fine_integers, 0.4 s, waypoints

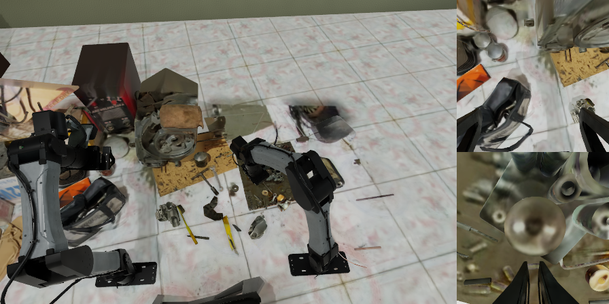R 335 -156 20, 12 -20 -97, -86 -50 0, 12. L 276 369 299, 46 -1 -89, -3 -100 0, 98. Camera -151 -30 929, 57 -1 -82, -5 -100 -2
33454,-15560,2013,26119,-15003,3081,1243,27550,36918,29887,30442,-430,7430,9820

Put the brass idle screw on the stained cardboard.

33650,-14872,5265,26568,-15564,3583,0,27539,36916,29893,30442,-429,7431,9820
